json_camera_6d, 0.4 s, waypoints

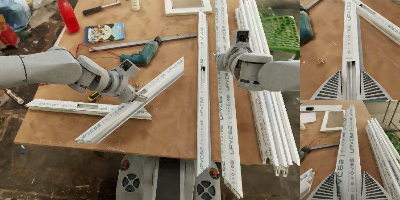R 287 -170 820, 12 -30 95, 99 7 -10, 59. L -39 -20 864, 41 15 90, 68 61 -42, 43. Camera 833, -6 -52 -85
{"right": {"position": [0.287, -0.170, 0.820], "rotation": [0.035, -0.953, -0.302, 0.993, 0.069, -0.101], "gripper": 0.059}, "left": {"position": [-0.039, -0.020, 0.864], "rotation": [0.610, -0.778, -0.148, 0.675, 0.609, -0.416], "gripper": 0.043}}

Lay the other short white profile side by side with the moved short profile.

{"right": {"position": [0.287, -0.170, 0.820], "rotation": [0.034, -0.952, -0.303, 0.993, 0.067, -0.100], "gripper": 0.018}, "left": {"position": [-0.174, 0.034, 0.845], "rotation": [0.808, -0.477, -0.346, 0.262, 0.816, -0.515], "gripper": 0.000}}
